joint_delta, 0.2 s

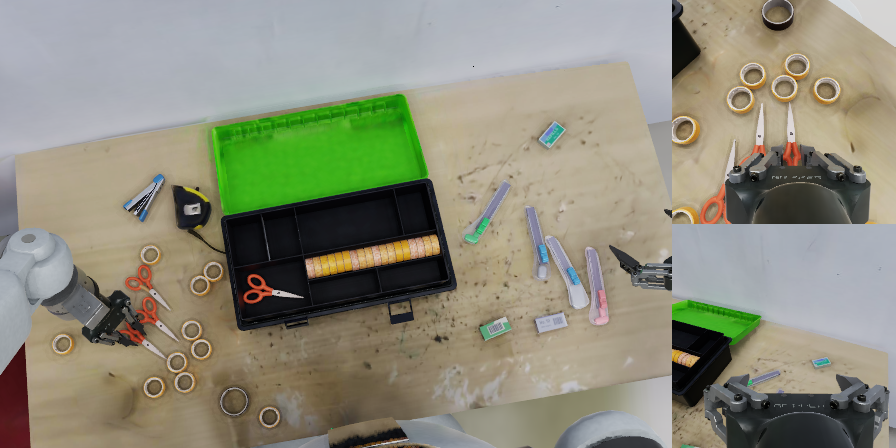R joints -108 65 85 112 15 -27 -65, 301 -468 255, 76 30 -57, 36 -93 -2, 102. L joints 15 -28 62 -79 9 -31 59, 323 334 12, -28 -25 -93, -66 75 0, 21. Camera 95 28 1340, 26 -5 -96, -19 -98 0

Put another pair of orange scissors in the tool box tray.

L500500500500500500500479
